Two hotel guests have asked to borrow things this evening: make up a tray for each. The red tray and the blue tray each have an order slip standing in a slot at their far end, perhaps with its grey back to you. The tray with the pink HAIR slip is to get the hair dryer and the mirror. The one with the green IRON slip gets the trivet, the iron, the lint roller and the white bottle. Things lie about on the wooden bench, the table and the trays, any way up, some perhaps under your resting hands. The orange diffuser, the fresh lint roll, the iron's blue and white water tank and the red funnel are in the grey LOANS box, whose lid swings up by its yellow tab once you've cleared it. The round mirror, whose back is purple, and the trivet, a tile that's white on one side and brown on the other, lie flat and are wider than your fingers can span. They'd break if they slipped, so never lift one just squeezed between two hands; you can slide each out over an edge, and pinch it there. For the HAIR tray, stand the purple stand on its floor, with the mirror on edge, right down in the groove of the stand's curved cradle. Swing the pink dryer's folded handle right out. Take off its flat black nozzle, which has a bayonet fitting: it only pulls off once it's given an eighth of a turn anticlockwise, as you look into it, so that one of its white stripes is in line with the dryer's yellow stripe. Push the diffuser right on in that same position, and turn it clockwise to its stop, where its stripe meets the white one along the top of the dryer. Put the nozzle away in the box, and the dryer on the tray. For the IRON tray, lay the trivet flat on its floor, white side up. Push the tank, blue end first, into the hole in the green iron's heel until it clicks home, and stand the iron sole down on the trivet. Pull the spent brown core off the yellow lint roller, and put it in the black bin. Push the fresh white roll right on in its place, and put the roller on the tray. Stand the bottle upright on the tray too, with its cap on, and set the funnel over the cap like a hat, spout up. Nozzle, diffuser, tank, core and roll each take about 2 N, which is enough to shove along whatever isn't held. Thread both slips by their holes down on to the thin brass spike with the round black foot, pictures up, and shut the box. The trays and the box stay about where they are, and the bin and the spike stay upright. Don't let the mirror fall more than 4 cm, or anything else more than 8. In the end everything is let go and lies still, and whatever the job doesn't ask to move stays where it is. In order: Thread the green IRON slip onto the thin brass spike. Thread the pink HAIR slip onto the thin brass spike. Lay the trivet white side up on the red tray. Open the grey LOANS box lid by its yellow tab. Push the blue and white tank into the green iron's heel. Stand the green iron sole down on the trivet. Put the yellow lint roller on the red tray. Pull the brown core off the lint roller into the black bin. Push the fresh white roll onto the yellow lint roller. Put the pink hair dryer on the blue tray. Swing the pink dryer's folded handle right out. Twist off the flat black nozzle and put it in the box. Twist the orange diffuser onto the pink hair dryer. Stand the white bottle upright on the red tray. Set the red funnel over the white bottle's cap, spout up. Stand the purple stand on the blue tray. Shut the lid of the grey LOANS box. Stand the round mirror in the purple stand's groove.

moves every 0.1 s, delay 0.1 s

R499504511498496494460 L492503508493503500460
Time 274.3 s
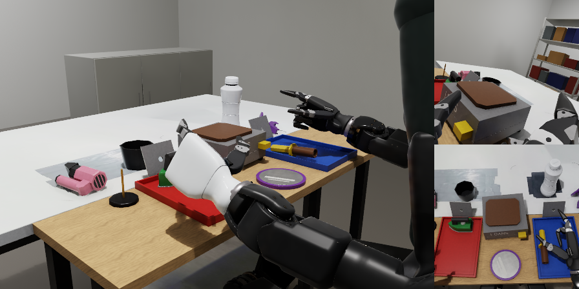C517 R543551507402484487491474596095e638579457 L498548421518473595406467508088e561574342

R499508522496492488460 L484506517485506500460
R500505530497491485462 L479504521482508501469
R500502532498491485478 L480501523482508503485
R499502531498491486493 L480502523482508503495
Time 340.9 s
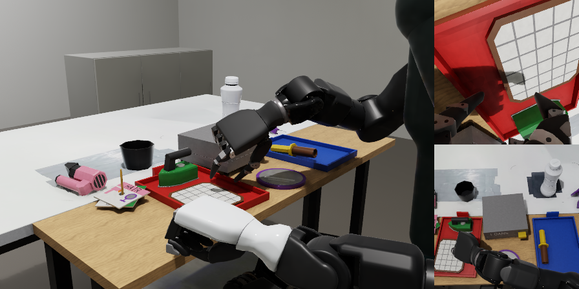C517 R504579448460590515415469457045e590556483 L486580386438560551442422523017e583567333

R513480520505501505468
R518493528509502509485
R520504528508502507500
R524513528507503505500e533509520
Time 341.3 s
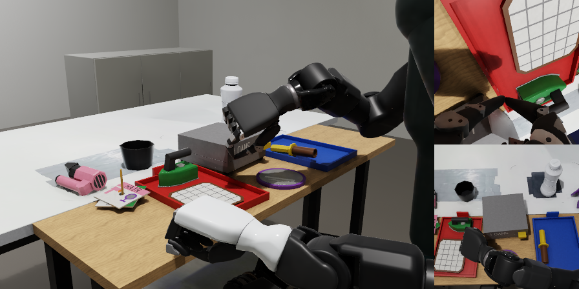C517 R509572455453585522417466456000e594556488 L486580386438560551442422523017e583567333

R524513531509503507500e537510519
R525514532509503507500
R526516532509503507500
R527517531509503507500
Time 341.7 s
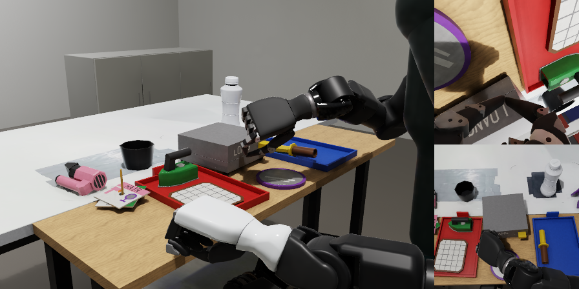C517 R516574466444575534420461454000e607559495 L486580386438560551442422523017e583567333

R528518531508503506500
R528518531508504506500
R528519532509504506500
R527519528508503505500
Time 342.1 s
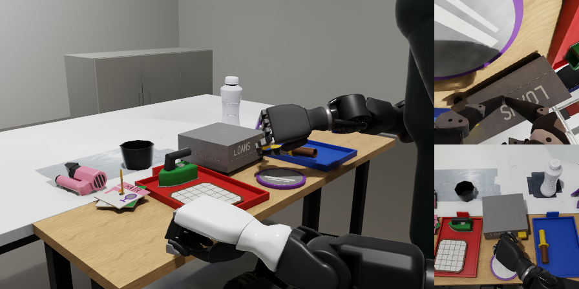C517 R524577477436562545424457451000e622562499 L486580386438560551442422523017e583567333

R524518528508503504500
R520517527507503504500
R517516523506503504500e531509489
R509514519504502501500e519509487
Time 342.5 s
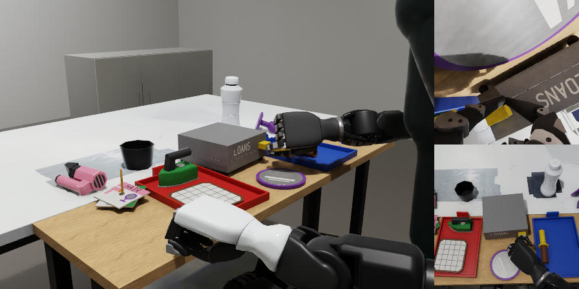C517 R530580487431550553427455448000e634563500 L486580386438560551442422523017e583567333

R503515513
R498511509
R496507507
R497504504e500505493
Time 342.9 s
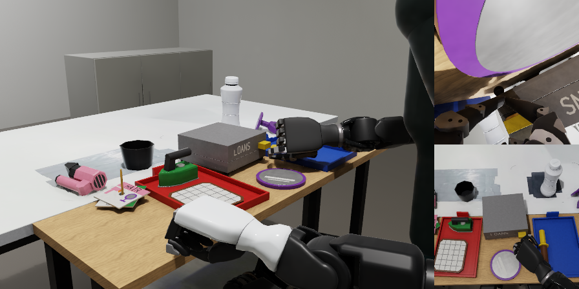C517 R532585492433550555426456449000e638565498 L486580386438560551442422523017e583567333

R496502504e499506492
R495503502
R495506501
R494505502
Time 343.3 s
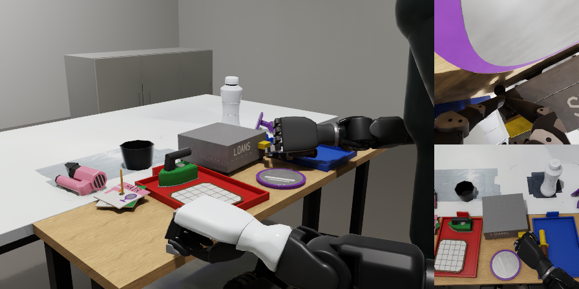C517 R530585495433549555426456449000e638566497 L486580386438560551442422523017e583567333

R495503502
R497502500
R498501500
hold
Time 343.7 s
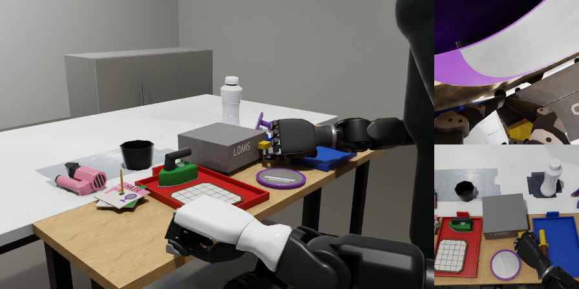C517 R529586496433550555426456449000e637566496 L486580386438560551442422523017e583567333

Re500503495
Re500503495
R500502498
R501502498
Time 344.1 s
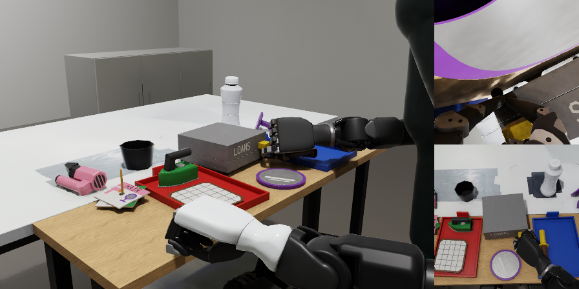C517 R528585496433549555426456449000e636566496 L486580386438560551442422523017e583567333

hold
hold
hold
R500488499501500501500
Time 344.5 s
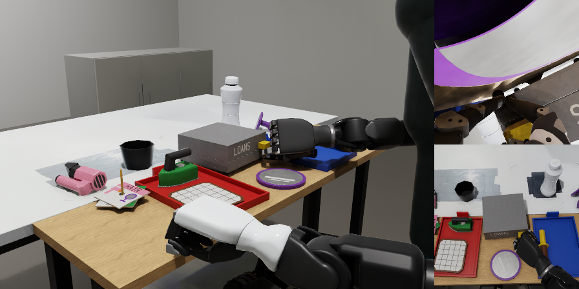C517 R528586496433550555426456449000e636566496 L486580386438560551442422523017e583567333

R501477500502500502500
R498464502503500504500
R496457505503500505500
R491448510504500506500
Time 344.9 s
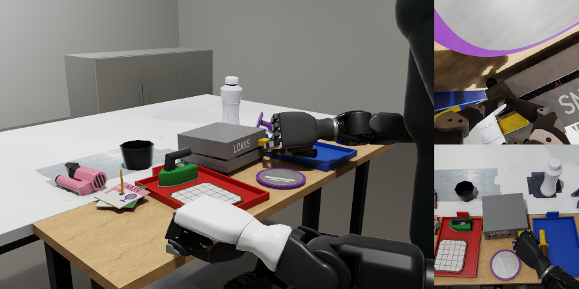C517 R529579494432548555427457448000e636565497 L486580386438560551442422523017e583567333

R487446513505500506500
R482446517505501507500
R479448519505501507500
R475452523505501507500
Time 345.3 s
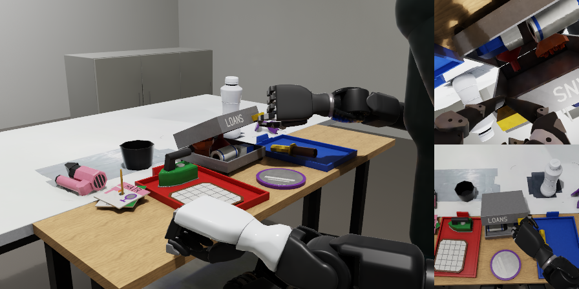C517 R524562498429542557429454446000e630561502 L486580386438560551442422523017e583567333

R473454525505500507500
R470460527505500506500
R467463528506501506500
R468471528505501506500
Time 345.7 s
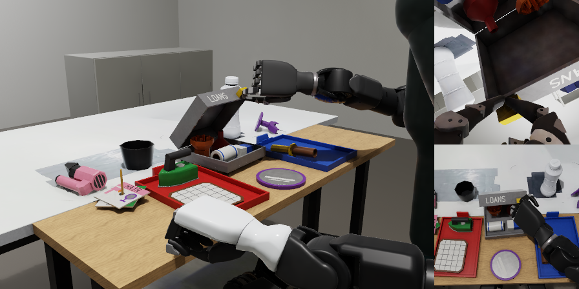C517 R514548506426533559433452443000e621554508 L486580386438560551442422523017e583567333

R469478526504501505500
R476485521503501503500
R475489521503501503500
R475491522502501504500
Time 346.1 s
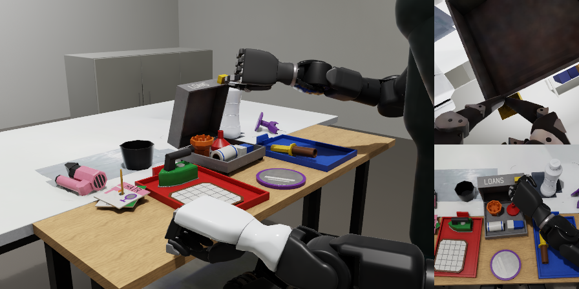C517 R504542515424526560436452440000e613549510 L486580386438560551442422523017e583567333

R477492520502502504500
R486494512502502502500
R488495510501501502500
R487495510501500503500
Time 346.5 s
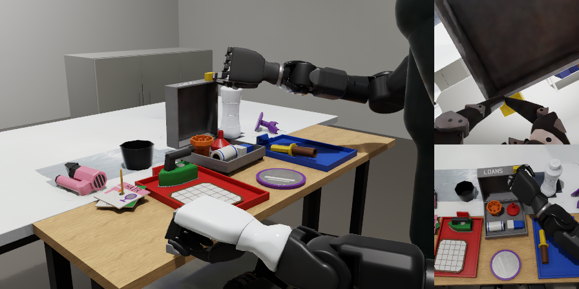C517 R497541521424522562437451440000e608546510 L486580386438560551442422523017e583567333

R487496510
R489496509502501502500
R492495506
R493496505
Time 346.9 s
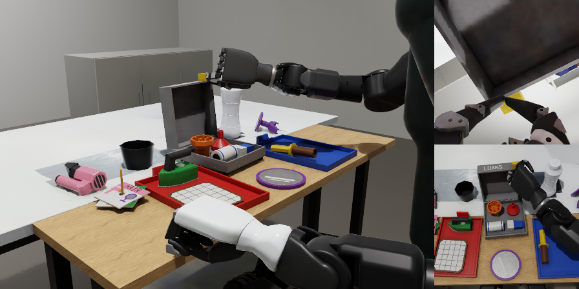C517 R493541524424520562437451439000e605545509 L486580386438560551442422523017e583567333

R493496505
R493496505501500502500
R493496505
R494496505
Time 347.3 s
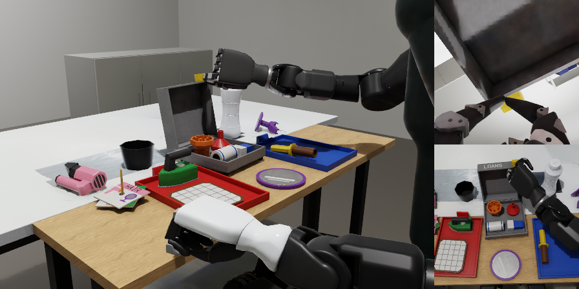C517 R490541526424519562438451439000e603544509 L486580386438560551442422523017e583567333

R496495503
R498495501
R499495501
R499495501
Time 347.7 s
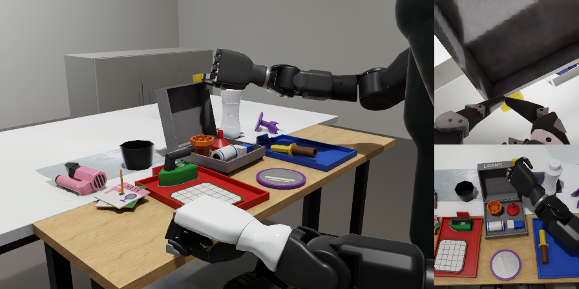C517 R489542527424519562438451439000e602544509 L486580386438560551442422523017e583567333

R499495501
R499496501
R500500501
hold
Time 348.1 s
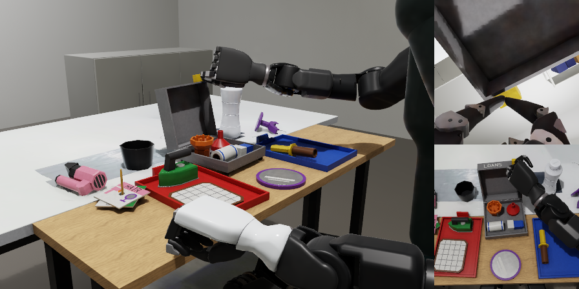C517 R489540527424518562439451439000e602544509 L486580386438560551442422523017e583567333

hold
R512500491500500500540
R523499482500500500540
R521504483493501498532
R517515492485503495516
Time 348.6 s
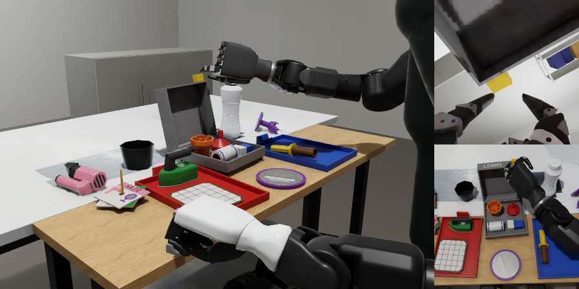C517 R493537522424517562439448440035e604545509 L486580386438560551442422523017e583567333

R512514493481503495507
R510512491481503496500
R509512490482503496500
R509513488482503495500
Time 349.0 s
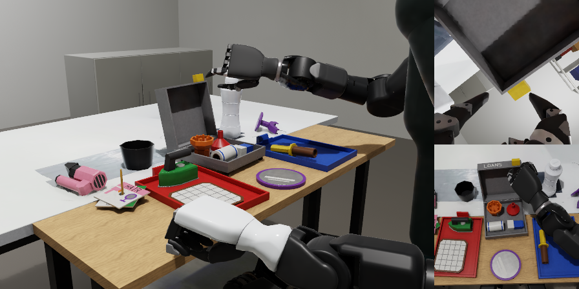C517 R498542521429537560432440458044e607548507 L486580386438560551442422523017e583567333

R509513489482503495500
R508512489482503496500
R508512489481503496500
R508512489481503496500
